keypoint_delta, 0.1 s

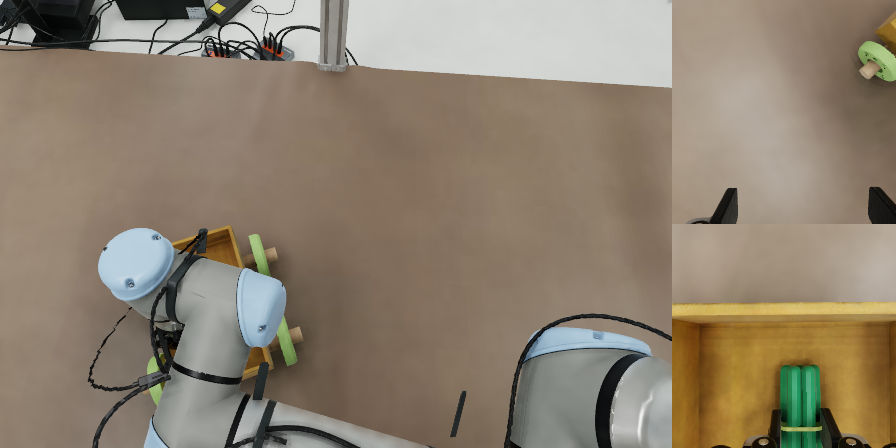R -174 750 106, 5 99 -12, -94 0 -34, 29. L -512 500 165, 0 100 0, 90 0 -43, 87. Camera 834, 4 92 39, 100 -4 0

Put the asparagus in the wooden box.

R503503501516499504483499492 L500500500504500498496499502
